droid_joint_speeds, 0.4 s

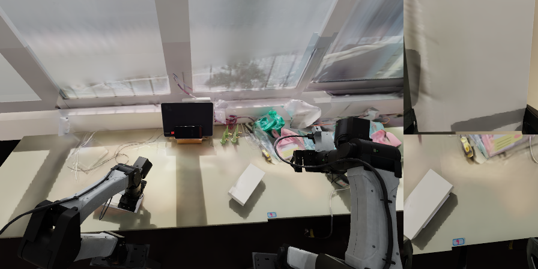R joints -14 76 98 -84 -7 -13, 270 -354 317, 47 1 -88, 2 -100 -1, 98. L joints -14 79 45 -59 -16 -96, 202 308 67, 2 28 -96, 99 -13 -2, 85. Camera -63 -13 836, 65 4 -76, 6 -100 0

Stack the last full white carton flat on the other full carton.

[0.00, 0.00, 0.00, 0.00, 0.00, 0.00, 0.00, 0.00, -0.02, 0.01, 0.00, 0.01, 0.00, 0.00]
